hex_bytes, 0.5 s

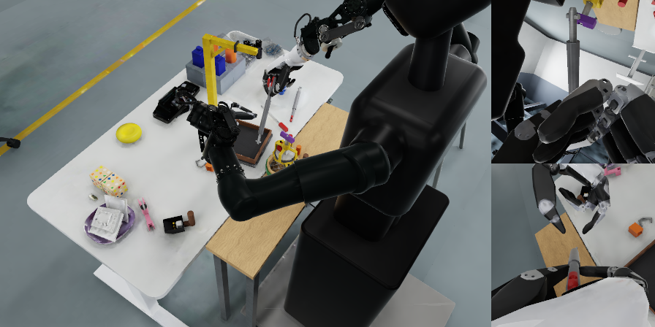R 74 820 909, -44 67 -60, -45 42 79, 10, tips -15 128 190, -16 167 199, -26 128 150, -48 134 143, -69 139 137. L 25 852 866, 90 18 40, -44 40 81, 25, tips 57 133 191, 60 180 201, 60 135 146, 80 139 136, 101 145 128. Camera 1143, 0 78 62, 100 0 0

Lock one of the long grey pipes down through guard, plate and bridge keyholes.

80180F80A8478206E2FFF800800800800800800800800800800800800800800800800800800800800800B12800800800800800800800800800800800800800800800
